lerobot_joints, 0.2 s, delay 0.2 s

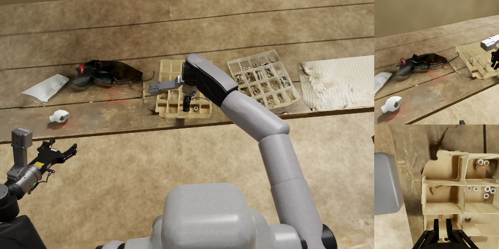R joints 85 -3 -103 -34 27 41 69, 548 20 33, 1 11 -99, 99 -13 0, 12. L joints 25 40 -57 -120 -17 56 -68, 364 427 205, 76 -31 -57, -38 -93 1, 70. Camera 2 44 1101, 40 -2 -92, -9 -100 -2
{"right_j1.pos": 85.1, "right_j2.pos": -3.0, "right_j3.pos": -102.7, "right_j4.pos": -33.7, "right_j5.pos": 27.2, "right_j6.pos": 41.1, "right_j7.pos": 69.1, "right_grip.pos": 17, "left_j1.pos": 25.3, "left_j2.pos": 40.2, "left_j3.pos": -57.0, "left_j4.pos": -119.8, "left_j5.pos": -16.8, "left_j6.pos": 56.3, "left_j7.pos": -68.2, "left_grip.pos": 100}

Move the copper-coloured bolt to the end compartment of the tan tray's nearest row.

{"right_j1.pos": 83.8, "right_j2.pos": -3.4, "right_j3.pos": -102.7, "right_j4.pos": -33.2, "right_j5.pos": 27.1, "right_j6.pos": 40.7, "right_j7.pos": 68.0, "right_grip.pos": 16, "left_j1.pos": 25.3, "left_j2.pos": 40.2, "left_j3.pos": -57.0, "left_j4.pos": -119.8, "left_j5.pos": -16.8, "left_j6.pos": 56.3, "left_j7.pos": -68.2, "left_grip.pos": 100}
